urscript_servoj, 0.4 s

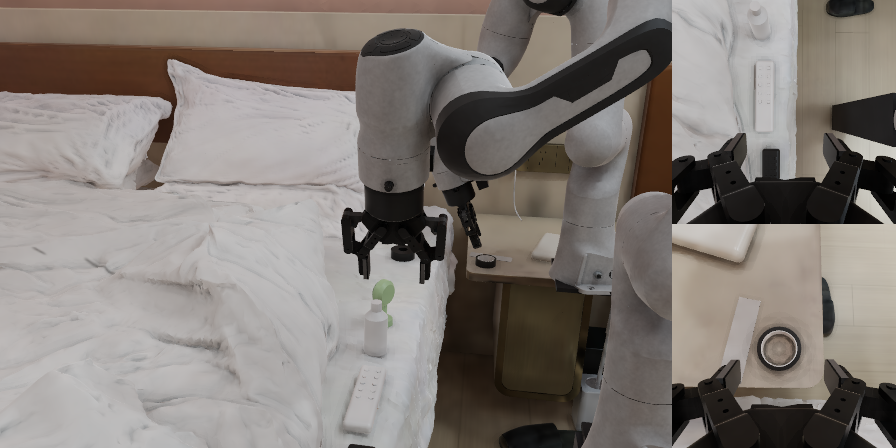R joints -19 7 -8 -159 -16 143 121, 242 -486 72, -40 0 -92, -4 100 1, 73. L joints -1 -35 12 -152 -9 115 58, 347 354 335, 0 -27 -96, -100 -1 0, 68. Camera 238 1247 734, 20 -92 -34, -98 -21 0
servoj([-0.3327, 0.1288, -0.1323, -2.7667, -0.2824, 2.5034, 2.1100]) # right
rq_move(36) # right
servoj([-0.0124, -0.6110, 0.2090, -2.6588, -0.1625, 2.0153, 1.0086]) # left
rq_move(51) # left

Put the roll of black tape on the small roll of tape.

servoj([-0.3570, 0.1513, -0.1182, -2.7592, -0.2991, 2.5103, 2.1553]) # right
rq_move(35) # right
